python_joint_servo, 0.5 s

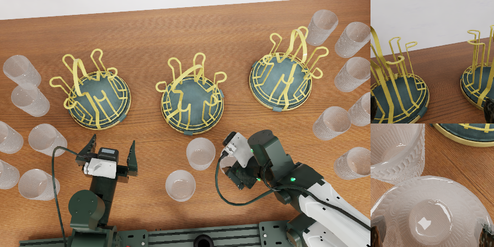R joints 30 58 22 -20 -10 -13, 199 -98 76, 40 42 -82, 73 -68 1, 76. L joints -7 0 -1 -5 4 7, 239 207 177, 98 -19 -9, -20 -97 -12, 93. Camera 15 32 903, 34 0 -94, -6 -100 -2
right.servo_j([0.528, 1.008, 0.387, -0.357, -0.170, -0.234])
right.gripper.move(0.076)
left.servo_j([-0.120, -0.008, -0.017, -0.088, 0.075, 0.129])
left.gripper.move(0.093)

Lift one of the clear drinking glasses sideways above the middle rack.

right.servo_j([0.508, 0.939, 0.544, -0.579, -0.199, -0.231])
right.gripper.move(0.035)
left.servo_j([-0.041, 0.344, 0.123, 0.034, 0.124, 0.127])
